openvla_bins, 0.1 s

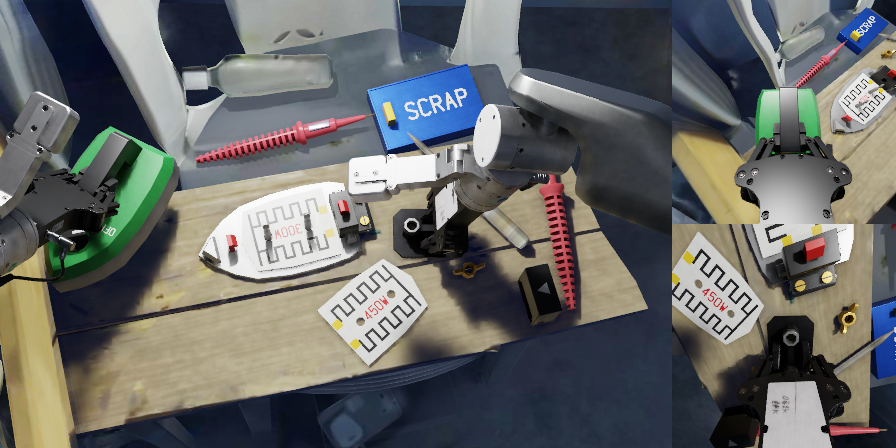R 111 4 1093, -26 32 91, -1 -95 33, 28. L -253 -42 991, 33 -36 87, 89 44 -15, 22. Camera 1119, 0 -33 -95

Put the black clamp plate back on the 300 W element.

128 128 128 128 128 128 88 128 128 128 128 128 128 0
